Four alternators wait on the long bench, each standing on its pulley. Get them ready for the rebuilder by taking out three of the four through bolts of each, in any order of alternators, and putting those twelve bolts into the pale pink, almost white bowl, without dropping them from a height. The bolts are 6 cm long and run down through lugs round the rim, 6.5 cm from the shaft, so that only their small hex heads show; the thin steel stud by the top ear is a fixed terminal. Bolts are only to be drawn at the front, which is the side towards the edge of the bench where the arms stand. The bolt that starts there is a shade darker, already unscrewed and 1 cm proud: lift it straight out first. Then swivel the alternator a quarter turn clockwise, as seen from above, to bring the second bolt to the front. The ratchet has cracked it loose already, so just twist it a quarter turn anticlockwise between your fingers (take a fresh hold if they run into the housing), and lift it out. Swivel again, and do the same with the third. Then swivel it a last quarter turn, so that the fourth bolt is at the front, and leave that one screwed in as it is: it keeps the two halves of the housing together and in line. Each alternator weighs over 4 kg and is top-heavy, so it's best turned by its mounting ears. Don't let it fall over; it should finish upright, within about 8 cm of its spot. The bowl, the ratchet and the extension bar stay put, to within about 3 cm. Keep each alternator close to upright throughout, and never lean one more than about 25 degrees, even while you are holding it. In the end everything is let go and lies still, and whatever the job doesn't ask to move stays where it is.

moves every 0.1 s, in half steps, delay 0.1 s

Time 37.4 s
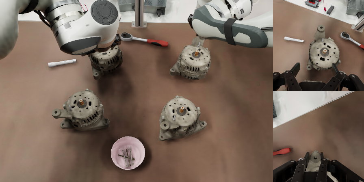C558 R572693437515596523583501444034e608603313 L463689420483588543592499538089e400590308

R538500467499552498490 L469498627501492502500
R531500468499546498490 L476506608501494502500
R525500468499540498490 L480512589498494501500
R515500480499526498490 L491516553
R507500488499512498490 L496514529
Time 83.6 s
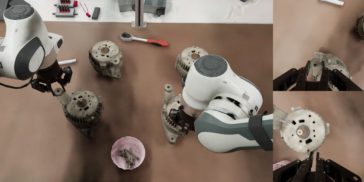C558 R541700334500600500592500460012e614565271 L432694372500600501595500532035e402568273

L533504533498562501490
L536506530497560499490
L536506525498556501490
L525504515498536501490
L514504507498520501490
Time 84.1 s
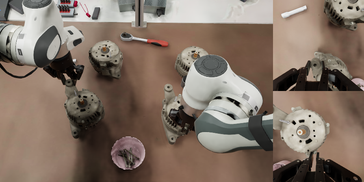C558 R541700334500600500592500460012e614565271 L441694380500600501598500482035e408573278

L504506500498508501490
L501504497
L501504497
L501504497
L501504497
L501504497
L501504497
L501504497
R498500501498500501487 L500502500500500500515
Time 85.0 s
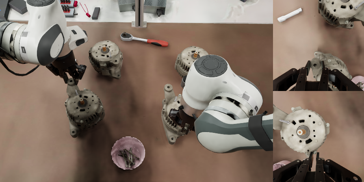C558 R541700334500600500592500460012e614565271 L441694380500600500598500480034e409574279

R498500501498500501487 L500498500500500500515
R498500501497500499489 L500486500500500500515
R498500501500500500492 L502474499500502500508
R500500500500494500492 L507464468500506500500
R500500500500490500492 L512462437500510500500
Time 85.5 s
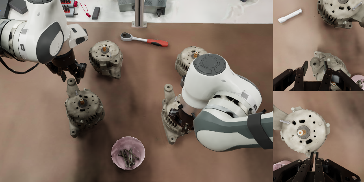C558 R541700334500600500593499462008e614565271 L443689376500600500597500477049e403570275

R502500499500468500492 L520474400502518499500
R504500498500448500492 L521486389502522499500
R506500499498436501492 L521502384502520499500
R507500501499428503492 L521508393502518499500
R507500501499436503492 L516516415502516499500
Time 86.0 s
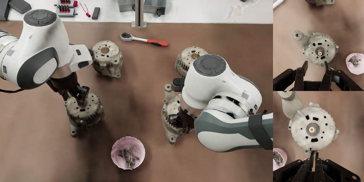C558 R542700334501600500599499510008e614565271 L448687350500600500592500461049e390562268

R505500502498444501492 L513522434500512500500
R503500501500464500492 L506522466502506499500
R503500501500482500492 L506520484
R502500499500492500492 L501510497
hold
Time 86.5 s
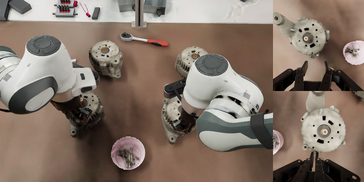C558 R542700334501600500592499538008e615565271 L450692341500600500590500456049e383560268

hold
hold
hold
L504510503500500500464
L504520505500498500464
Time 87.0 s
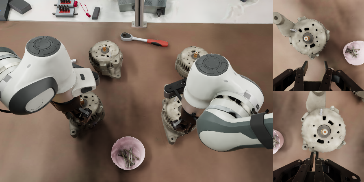C558 R542700334500600500592500538008e615565271 L450693341500600500590500456046e386561267

L505536506500498500467
L506542504500498500477
L504534503500498500486
L504522503
L503506501
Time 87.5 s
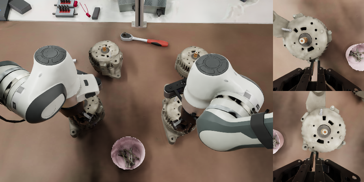C558 R542700334500600500592500538008e615565271 L451701341500600500590500457013e396563265

hold
hold
hold
R500500500500500500514 L501500502500500500487
R500500500500500500505 L501500502500500500487
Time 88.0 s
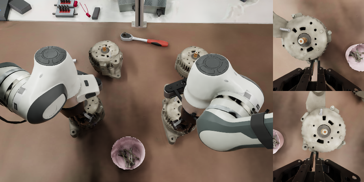C558 R542700334500600500592500538008e615565271 L451701342500600500590500457010e397564265

R500500500500504500500 L499500503500500500491
R497498504500508500500 L499500503500500500493
R495496504500526500500 L501500502500490500493
R495496503500540500500 L501500502500480500493
R493498503502550499500 L503500501501450502493
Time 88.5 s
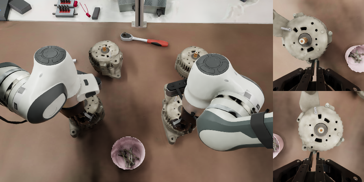C558 R542700334500600499599500516012e615565271 L452701342501600500596499470008e398564264

R493500503502556499500 L504500500501424502493
R494498505502550499500 L507500501501418502493
R494498505500544500500 L505500502500418500493
R495498504500528500500 L503500501500446500493
R495500504502514499500 L501500502501472502493
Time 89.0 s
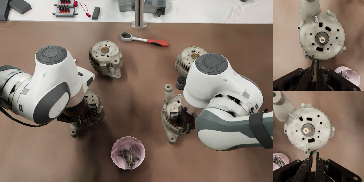C558 R542700334500600499598499479012e614565271 L453701342501600500595499530008e402565261

R495500504 L500500500501486502493
R497500504
R498500505
R498500505
R497500504
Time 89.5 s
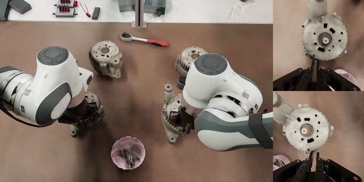C558 R542700334501600499597499477012e614565271 L453701342500600501593500536008e403566260

R497500504
R497500504
R495500504
R495500504
R497500504
R498500505
R498500505
R497500504
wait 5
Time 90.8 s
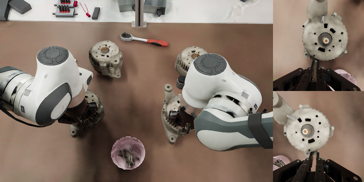C558 R541700334501600500597499476012e614565271 L453701342500600501593500536008e403566259

R500500500501498502487 L498500501500502500514
R501500502501498502487 L498498501500500500505
R503500501500500500489 L500498500499502498505
R503500501498500501491 L506500499499506498500
R503500501498492501491 L506500499499518498500
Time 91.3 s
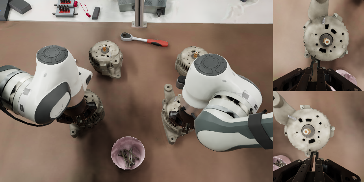C558 R541700335500600500598500478008e614565271 L452701342499600500595501532013e402566260

R503500501500486500491 L504500498499526498500
R504500500500466500491 L502500499499536498500
R504500500500448500491 L502500499499544498500
R505498502498440501491 L502502499499546498500
R505496502498436501491 L502502499499546498500
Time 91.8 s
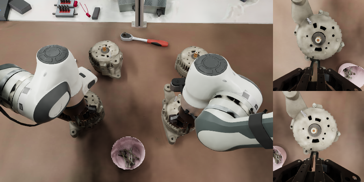C558 R542700335500600500599500514008e614565271 L452701342499600500600501499013e401565261

R506494504500440500491 L502500499501538497500
R506490504500444500491 L502500499501532497500
R504490505500462500491 L504500498499520498500
R504490503500480500491 L504500498499508498500
R504494503500492500491 L504500500
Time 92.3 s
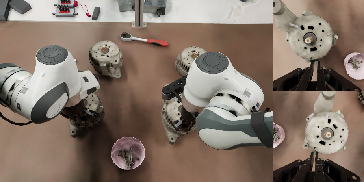C558 R542699335500600500584500554008e615565271 L451701342499600500597501475013e400565263

R502496499 L504500500
L504500500
L504500500
L504500500
L504500500
hold
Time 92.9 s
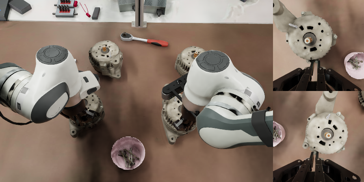C558 R542699335500600500584500554008e615565271 L451701342499600500597501475013e400565263

hold
hold
R502484499 L502500499499500498487
R502468499 L500500500500500500487
R500442500 L500500500500500500490
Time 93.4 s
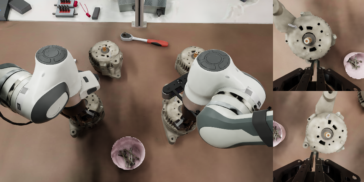C558 R543696335500600500584500554008e616564268 L452701342500600500597500475008e400565263

R500428500 L500500500500500500492
R495432498501500502491 L500500500500496500493
R490444493 L500500500500494500493
R455480479508500507491 L500500500500484500493
R426502468516502510491 L502500499500472500492
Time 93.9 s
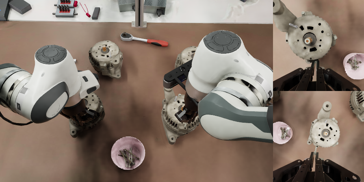C558 R536681333497600504584501554008e616562260 L452701342501600500599499484008e400565262

R399534454522504514491 L503500501501462502492
R396550456526506514491 L504500500501456502493
R394564461525506515491 L504500500499454503493
R400568465524504513491 L503498501501454502493
R440542484515502508491 L503498501501476502493
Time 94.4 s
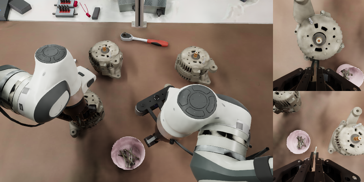C558 R512693321486596523586501551008e610565265 L452701343501600500598500521008e403566260

R443544487515502508491 L503496501501476502493
R431558479518504511491 L504494503500460500493
R425580467516502510491 L504492503501462502493
R447574485511502506491 L504492503501468502493
R475538507509502505491 L503492501500480500493
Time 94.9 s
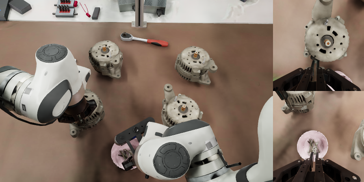C558 R497709316480591535587500549008e597573276 L453700343500600500587500549008e405567257

R488530497 L503494501500490500493
R495514498
R495504504
hold
hold
